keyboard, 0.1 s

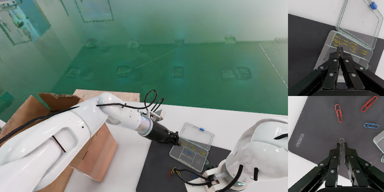R 172 666 89, 0 100 0, -23 0 97, 7. L 80 677 274, 57 82 4, 82 -57 -4, 0. Camera 713, -9 76 65, 99 12 0

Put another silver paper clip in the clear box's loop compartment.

R> a2 w12 i1 q6 x7
